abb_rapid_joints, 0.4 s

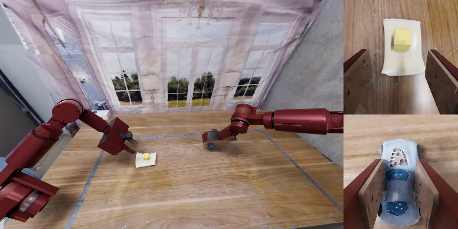R joints 35 88 -45 -61 95 40 62, 726 -243 38, 51 3 -86, 5 -100 -1, 22. L joints 0 81 -50 -76 -73 95 34, 611 169 112, 5 -58 -81, -100 -8 -1, 41. Base. Camera 266 -2 569, 80 -1 -60, 1 -100 3
T_ROB_R: MoveAbsJ [34.6,87.9,-45.1,-60.8,94.8,39.8,62.2], vmax, fine, tool0;
T_ROB_R: g_MoveTo 22.0;
T_ROB_L: MoveAbsJ [-0.5,80.9,-49.6,-76.1,-73.1,94.8,33.5], vmax, fine, tool0;
T_ROB_L: g_MoveTo 40.8;
Set_base [0.0,0.0,0.0];

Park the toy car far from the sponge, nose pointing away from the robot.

T_ROB_R: MoveAbsJ [33.0,88.2,-45.7,-60.0,93.2,38.7,63.3], vmax, fine, tool0;
T_ROB_R: g_MoveTo 11.3;
T_ROB_L: g_MoveTo 40.6;
